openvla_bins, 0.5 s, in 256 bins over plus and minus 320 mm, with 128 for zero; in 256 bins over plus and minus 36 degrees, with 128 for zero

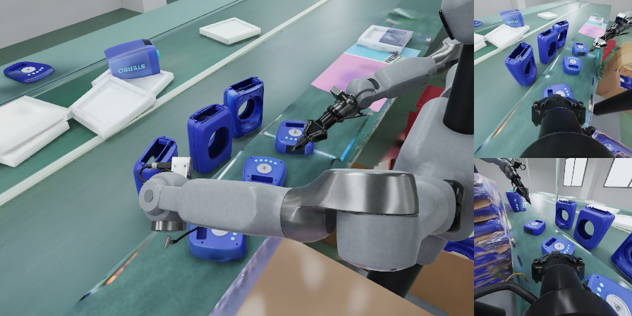R 196 -31 1230, -76 65 5, -46 -58 67, 0. L -91 134 930, 11 21 97, 99 0 -11, 0. Camera 888, 1 -77 -64

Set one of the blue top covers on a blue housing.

77 160 105 128 85 95 0 135 152 135 103 175 170 0
